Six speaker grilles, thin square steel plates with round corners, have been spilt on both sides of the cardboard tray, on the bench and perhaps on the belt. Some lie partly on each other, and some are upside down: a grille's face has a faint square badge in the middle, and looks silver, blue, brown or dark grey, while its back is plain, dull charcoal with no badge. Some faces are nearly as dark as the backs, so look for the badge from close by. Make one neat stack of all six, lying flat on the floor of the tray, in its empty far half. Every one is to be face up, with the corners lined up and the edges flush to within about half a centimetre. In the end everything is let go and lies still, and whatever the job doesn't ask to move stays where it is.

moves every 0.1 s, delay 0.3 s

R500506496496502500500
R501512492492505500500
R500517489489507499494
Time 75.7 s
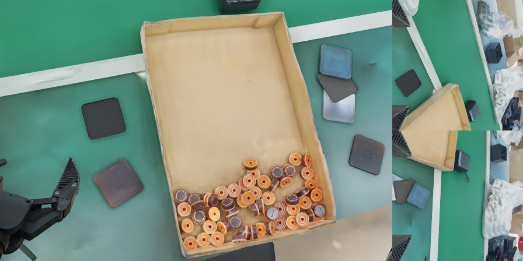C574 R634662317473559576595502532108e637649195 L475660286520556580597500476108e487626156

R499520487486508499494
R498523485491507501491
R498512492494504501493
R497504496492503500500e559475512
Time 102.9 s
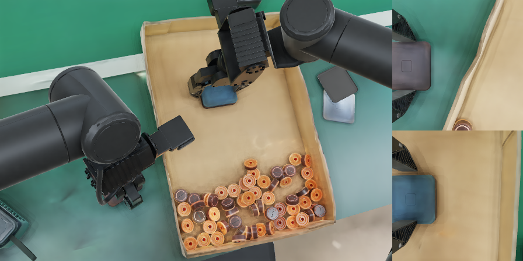C574 R552714325501600501598499521083e615616288 L504718278500600500555500417074e445617253

R501473500500500500500 L499446504501487501490
R502455504500497500500 L504451511501483500490
R505444505501496501500 L509459515501481500490
R522450510501495501500 L519473523501481500490
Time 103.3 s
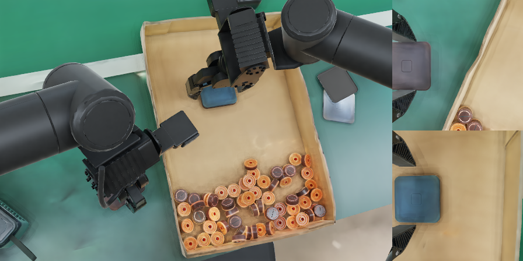C574 R553710324502600500598498521088e618614289 L504702275500600499563499423074e442610255

R539461511501494501500 L526484530501482501490
R553478513501495500500 L534494536501482501490
R557490513501496501500 L538499539500481500490
R559497512500497500500 L540501539500481500490
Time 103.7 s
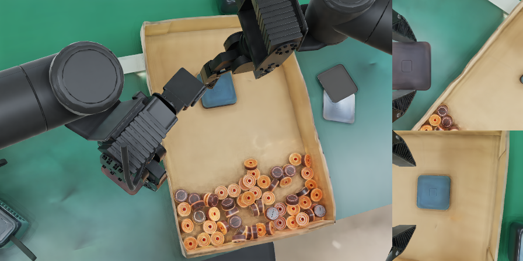C574 R559693325501600500596499528088e625608291 L510690283500600499580499441074e443606258

R559497512500497500500 L540501540500481500490e533498531
R558497513501496500500 L540500539500482500490e535495530
R560497513501497500500 L538499541501482501490
R558501512500497501500 L537505538500481501490
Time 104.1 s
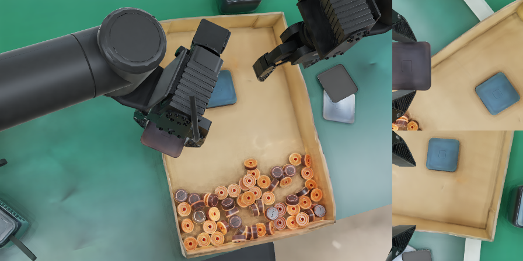C574 R584690330501600500593499536088e642602288 L529690300501600499595499469074e456608270

R558504512500497500500 L536509536500481500490
R548520509500496500500 L531519530500481500490e537503515
R539536507500496501500 L528527525500481500490e536505512
R523538502499497501500 L517530518500485501490
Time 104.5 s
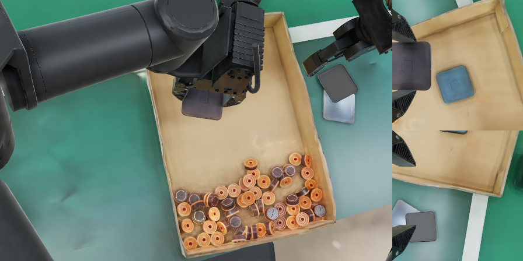C574 R608691334501600500591499542088e650601284 L543691317500600500600500496074e470609280

R512533499499498500500 L513529511499488500490
R502518500 L505518504499494501490
R499506498e499497502 L502506499
Re501495501
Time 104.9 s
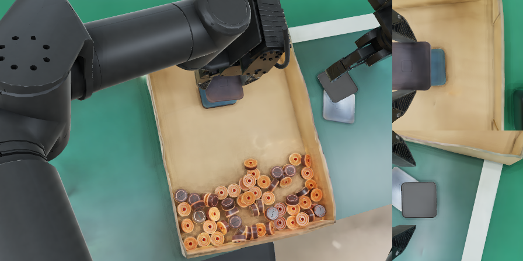C574 R620703337500600500589500546088e652603282 L552701325501600501598499518074e481611283

hold
hold
hold
hold
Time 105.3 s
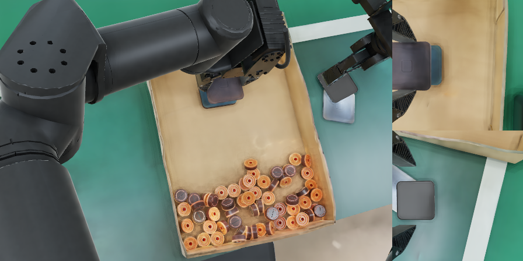C574 R620706336500600500588500547088e652604282 L553704325500600500598500521074e484613283

hold
R500506501 L500508501
R501512500499500501500 L499516502
R501520498497500501500 L498520501500500499490
R501524498496499501500 L497520501
R500522498 L498515500
R500518498 L499510499
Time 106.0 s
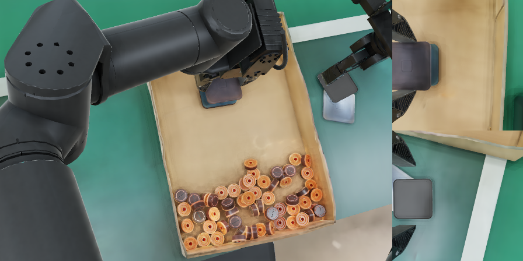C574 R620710337499600499588502547088e650605283 L553709326501600501598499521074e486615283

R499512498499500500496 L500505499
R499508498 L500503499
R499504500500500500490 L500502499
R499503499500500500492
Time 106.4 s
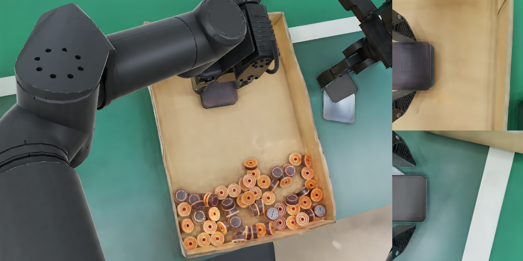C574 R620716336498600496588503548087e647607284 L552713326501600501598499521074e487616282

R499502499500500500488e498496503
R500501499500500500492e498495503
R501500500500500499489 L500501500500500500516
R500500499499500499492 L500501500500500500516
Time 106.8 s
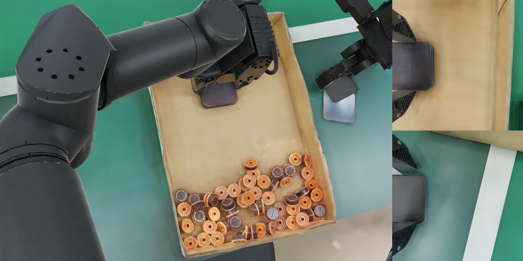C574 R620718336498600496588504547078e646607284 L552713326501600501598499521074e487616282

R500488499499500500489 L500500500500500500513
R500475499500500500489 L500500500500500500506
R500462503504497505490 L501488500501500499500
R499457504507494511490 L501476500501500498500
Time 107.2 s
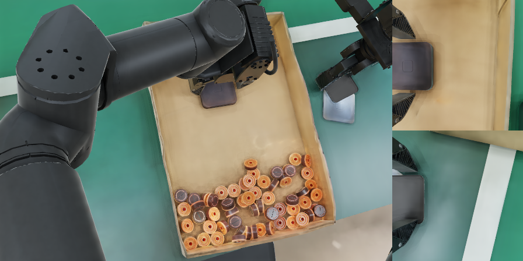C574 R620717336499600495588503547074e647606284 L552713326501600501598499521085e487616282

R501458503509493514490 L501471502501501490500
R500461502510492515490 L501472503502501484500
R496466499509492514490 L496474502503500483500
R492469497508492514490 L499474500503501482500
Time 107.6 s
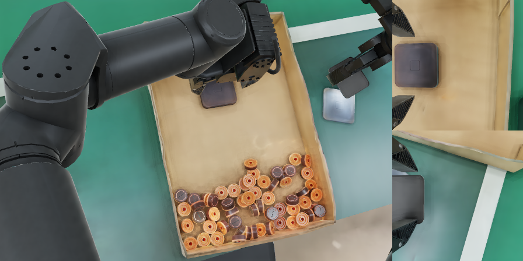C574 R620701336486599502583511554074e659599278 L553706325508600501598492519088e481615281

R483474494508492515490 L497476498502502482500
R479479492509492515490 L494477496502502482500
R473484488508492515490 L491478494502501483500
R470488485507492515490 L489480493502501483500
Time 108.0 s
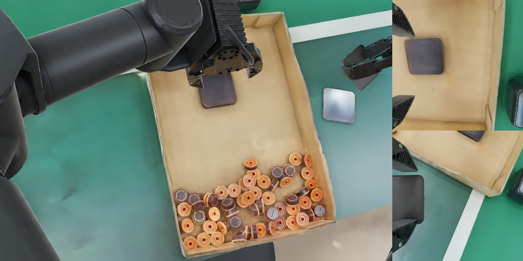C574 R616689336465593512573519566074e672593266 L553696326533594504593467517088e466612276

R468489484508492515490 L488481491502501482500e472503474
R468489484507492515490 L486481490502501483500e473504473
R469490482506492515490 L487482489502501483500
R469490484507492515490 L488481490502501482500
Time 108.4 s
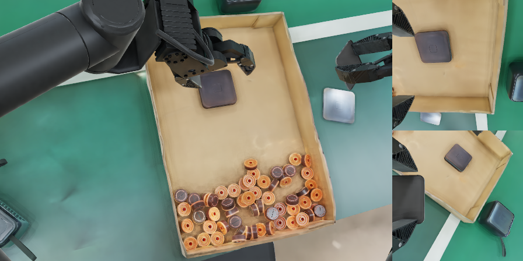C574 R606682333447583518561523576074e678592258 L550689323554584506583446514088e455611269

R469491483507492515490 L486482490502501482500
R469491483507492515490 L485482491502501483500
R469491483506492514490e500514494 L484483491501500484500
R469491483506492515490e498517496 L485482491502500483500
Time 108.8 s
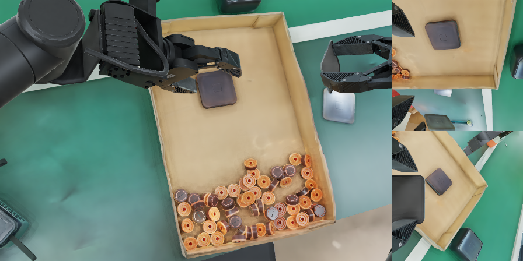C574 R592676329428567519545524586074e681594252 L546680318575566507565425510088e446611259

R467489485507492516490 L485483491502501483500
R468490486507492515490 L485483491501501483500
R468489486506492515490 L490485493502501483500
R468490485506492515490 L495487495502501483500
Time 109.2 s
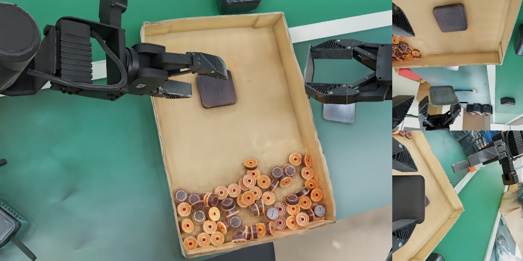C574 R578670322412546515527520594074e680600251 L541671313591541506541409505088e441611252

R469490486507492515490 L507489497501501483500
R469490486506492515490 L516492500502501483500e514523502
R468490487506492515490 L518495500502501486500e515522503
R468489487507492515490 L515495502501500489500
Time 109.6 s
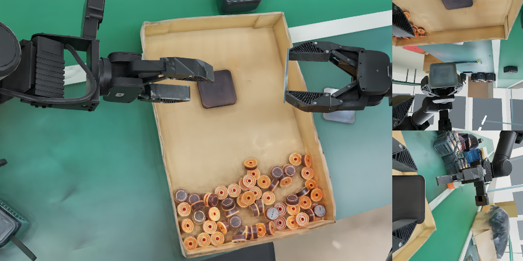C574 R567665318404527509513513598074e677607253 L539665311598519505519402502088e441613250

R473491490506494513490e479529506 L507497502500500494500
R479492493504495510490e481525503 L502499502
R489495497502498506490
R496497500
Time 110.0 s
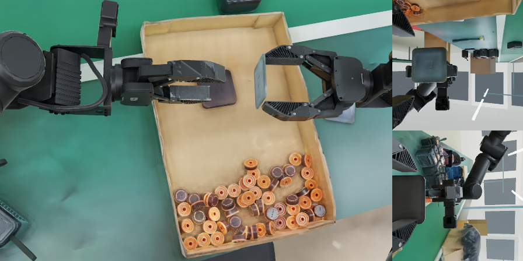C574 R553660312400505498498502600074e669618257 L546662311600500504500400500088e446620252

hold
R499498501
R499498501
hold
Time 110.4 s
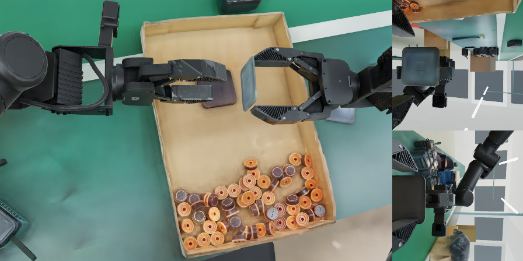C574 R551659311400501495495499600074e665623257 L545663311600500504500400501088e447621252

hold
hold
hold
L513499501
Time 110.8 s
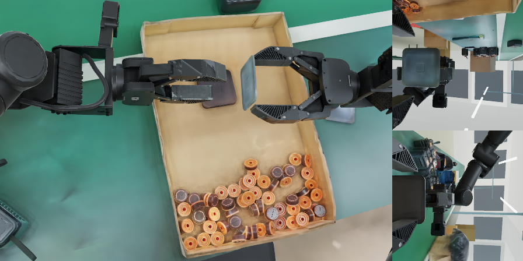C574 R550659311400500496496500600074e665623258 L545663311600500504500400501088e447621252

L526498502501500499500
L529496500
L526498499
L514499499500500499474
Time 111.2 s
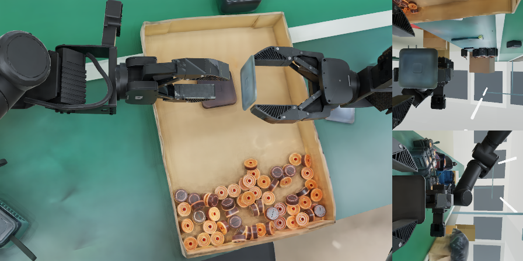C574 R550659311400500496496500600074e665623258 L550662312600500504500400500088e448622253

L505499498500500499474
L500501499500500500479
L500500499500500500490
L500500499500500500490
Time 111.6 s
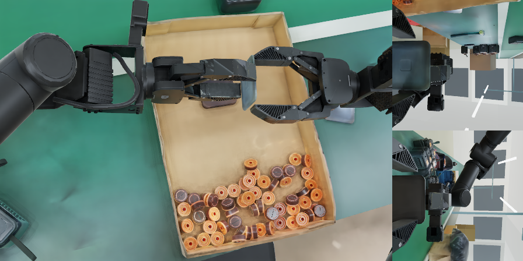C574 R550659311400500496496500600074e665623258 L557662312600498504498400499079e451624254

L500500499500500499490
R500500500500500500516
R500500500499500500516
R501500500499500500512
R501500499500500500505
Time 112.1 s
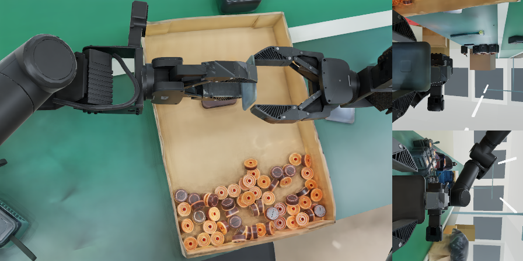C574 R550659311400500496496499600074e665623258 L556662312600498504498400499074e451624254

R500500499
hold
hold
hold
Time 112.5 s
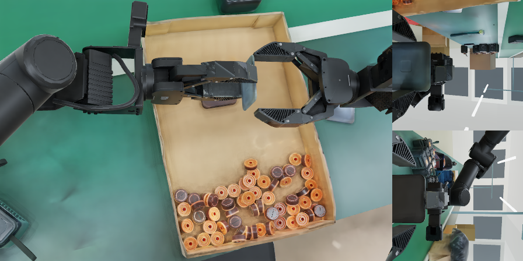C574 R550659311400500496496500600088e666622257 L556662312600498504498400499074e451624254

R514501501500500496500
R528501502500500493500
R538501504500501487500 L491501500500500504490
R538502503500502482500 L481501500499500507490
R538504504500502481500 L482504504499499512490
R536507504500501481500 L491508506499498516490e491491496
R535512505500501481500 L498510507499499517490e495494499
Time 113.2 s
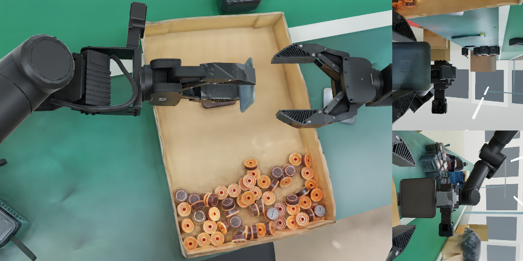C574 R561660312401514497497502600088e673614254 L554663311600501504501400500074e450623254

R534514506500502481500 L500512508499499517490
R533516507500502481500 L502513509499499517490
R533516507500501481500 L502513509499498517490
R533516507500501481500 L503514509498498517490
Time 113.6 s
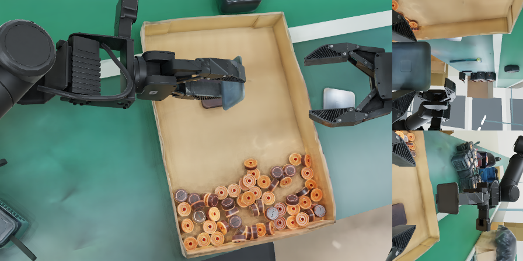C574 R578667313411545499500504600088e680601249 L551669314596528506528404504074e446619253

R533515508500501481500 L504513508498499517490
R532515508500501481500e501498498 L504513509499499517490
R532515508501501481500e500500499 L504513509499499517490
R531516506500502482500 L504514508498499517490
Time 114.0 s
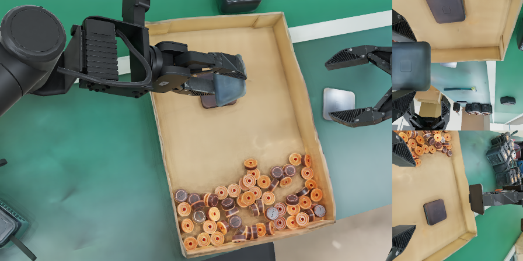C574 R591675315425566499503504600088e682596248 L551675317587549507549413508074e447617256

R531517505499502482500 L504514508498499517490
R529517507500501482500 L504513509498499517490e518505515
R526519505500501482500 L505513509498499517490e520506515
R521523503499501481500 L505513510498498516490
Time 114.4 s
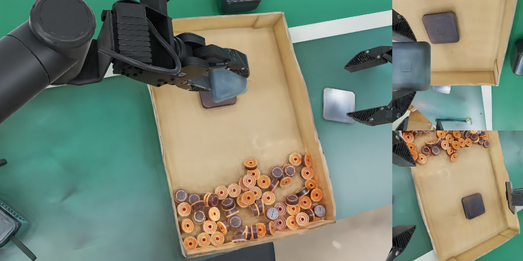C574 R606682318446584501507503600088e682595248 L551682320571570507569429512074e451617261

R516527502499500481500 L503515509499499517490
R509531501499500482500 L502515508499499517490
R507535500498501482500 L502515507498498518490
R502531499498501485500 L501516504498498518490
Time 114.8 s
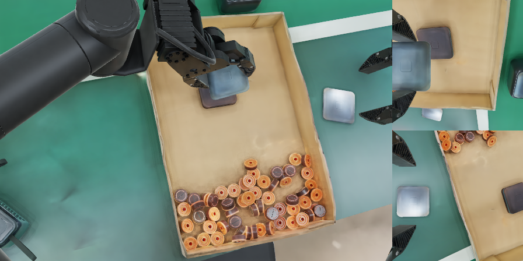C574 R618691320473596502510501599088e679598253 L552689324550586505585450515074e459618268

R501525499499500488500e480521517 L502516502498499517490
R500513500499500494500e489513508 L500518502498499518490
R497506497 L500518502498498518490
L500514501498499514490
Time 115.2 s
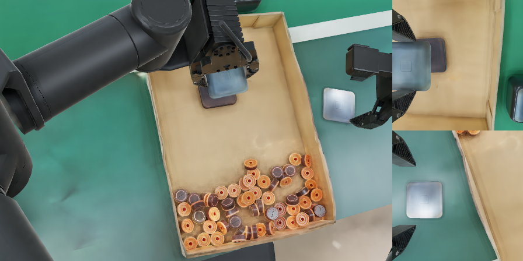C574 R622704321497600501511499599088e672605262 L553696325526596503595474518074e470619274

L499511501499499511490
L498505502500499506490
Le504495504
L498499502e500494503
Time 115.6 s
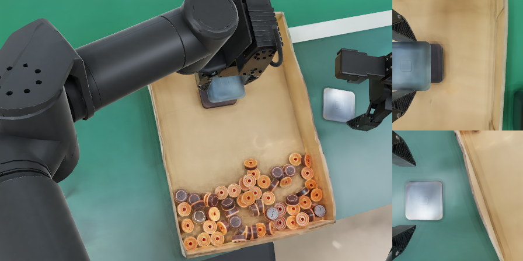C574 R622706320500600500512500599088e670608264 L552703325502600500598498520074e482619279

L498499503
L498499502
L498499501
L499500501
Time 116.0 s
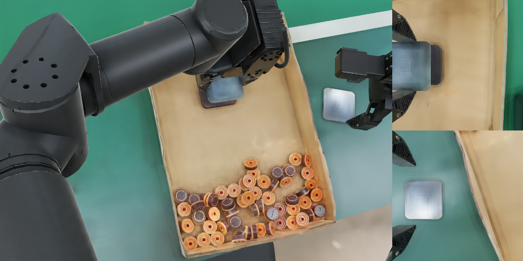C574 R622706320500600500512500599088e670608264 L553704325501600500598499520074e484619280

hold
hold
hold
hold
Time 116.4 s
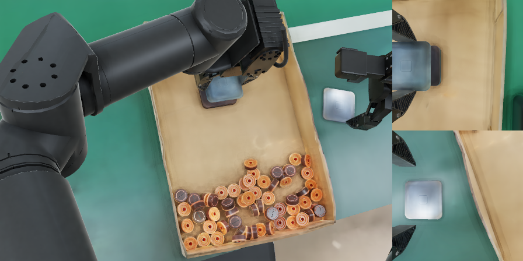C574 R622706320500600500512500599088e669608264 L552704326500600500598500520074e484619280

hold
R500506500 L500508500
R500512501 L499515501
R500520500 L499519500
R500524500 L500519499
R501522499 L500514498
R501519499 L500509497e502497502
R500513498500499500496 L501505498e501495503
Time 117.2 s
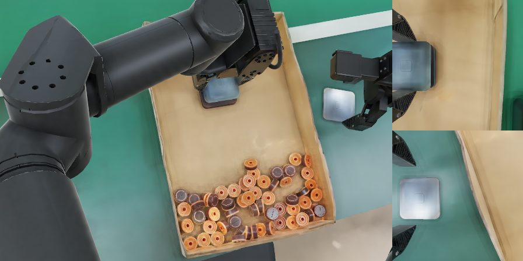C574 R622713321500600500512500599088e668610264 L552710327501600501598499521074e486619280

R500508498 L500502501
R500504499500499500490
R501502500500500499492
R500502499500500499488
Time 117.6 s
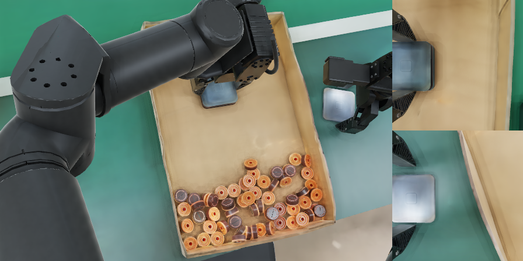C574 R622718321499600500511500599086e667613264 L552712326500600500598500521074e487619281

R500501499500500500492
R501500499501500500489 L501501500501500500515
R501500499500499500492 L500501500501500500515e499494503
R501488499500500500489 L500500498500500500513e500493504
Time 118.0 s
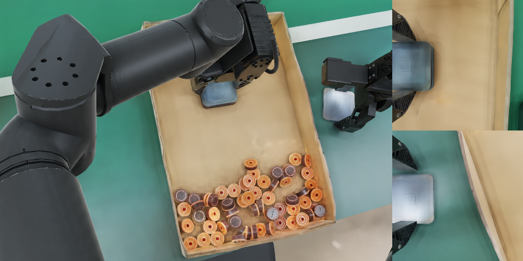C574 R622718321500600500512500599074e667613264 L552713326500600500598500521074e487619281

R501476499500500500489 L498499501500500501506
R500459501501506500489 L499488500
R500448503501512500490 L500476500
R494448506502516500490 L497459501
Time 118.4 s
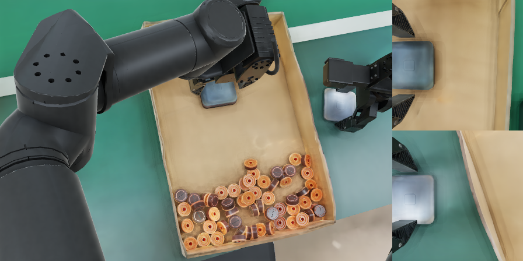C574 R622714320500600499511501599074e668611264 L552713326500600501598500521088e486617282

R491453507502517500490 L494449501
R476466506502517501490 L479452499
R466476507502517501490 L466461495
R456484509502517500490 L452477493
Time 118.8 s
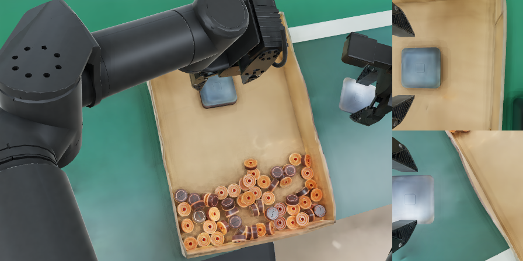C574 R622698320501600499530501595074e668607266 L551701326500600500598500521088e482614282

R449486511502522499490e457478544 L450487491e456479484
R434487509501526499490e448486544 L447493489e457480481
R421485509501530500490e443487543 L446494489
R414484511501533499490e441487541 L446495489
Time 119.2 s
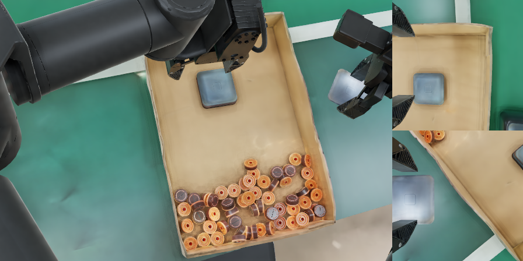C574 R613693320500600500546501589074e662604274 L536688324500600501598500521088e466607278

R414484513500536498490e439489537 L447495489
R417486514499537496490e439493532 L447495489
R424490513499536494490e440499526 L447495489
R434499509498532494490e447506518 L456495491
